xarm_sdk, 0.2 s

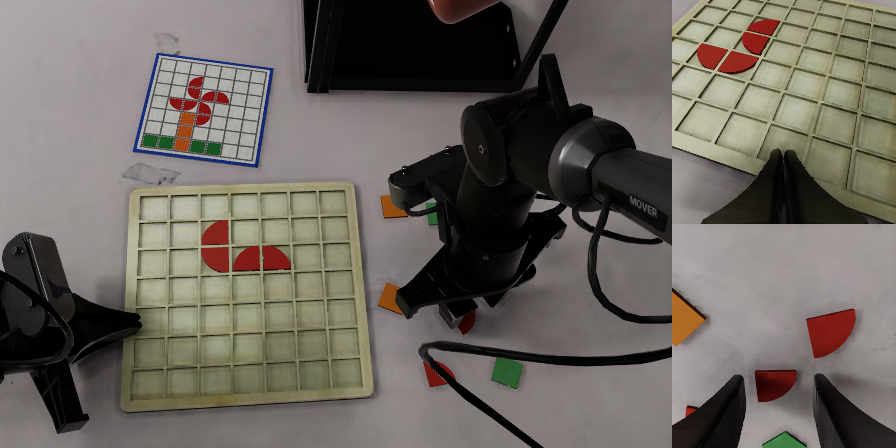R 273 -200 22, -13 -7 -99, 47 -88 0, 37. L 251 111 15, 30 -78 -55, -93 -36 2, 0. Camera 5 -1 702, 45 -10 -89, -3 -99 10
right.set_servo_cartesian([272.7, -200.2, 22.4, 179.7, 8.6, 27.7])
right.set_gripper_position(319)
left.set_servo_cartesian([251.3, 111.4, 15.1, 178.2, -56.7, -67.1])
left.set_gripper_position(0)

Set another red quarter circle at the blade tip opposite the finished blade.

right.set_servo_cartesian([271.3, -199.7, 18.5, 179.6, 8.9, 27.8])
right.set_gripper_position(324)
left.set_servo_cartesian([238.5, 125.1, -8.4, 175.3, -50.4, -64.5])
